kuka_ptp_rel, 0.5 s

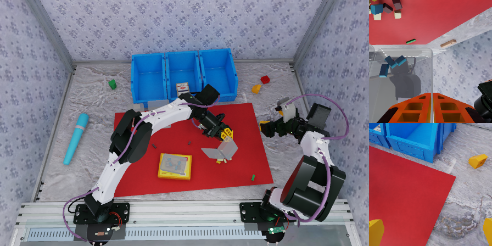R joints -29 76 42 -19 -47 -42, 327 -344 134, 71 44 -54, 52 -85 -1, 93. L joints -49 132 109 -41 57 -103, 247 -171 118, -46 -74 -49, 74 -62 25, 1. Camera -169 -5 950, 50 0 -86, -1 -100 -1

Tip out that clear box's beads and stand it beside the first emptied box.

R: PTP_REL {A1 -0.06, A2 -0.02, A3 -0.05, A4 -0.04, A5 0.31, A6 0.04}
R: GRIP(93.6)
L: PTP_REL {A1 1.79, A2 -1.04, A3 -7.53, A4 13.16, A5 6.37, A6 -7.56}
L: GRIP(0.0)
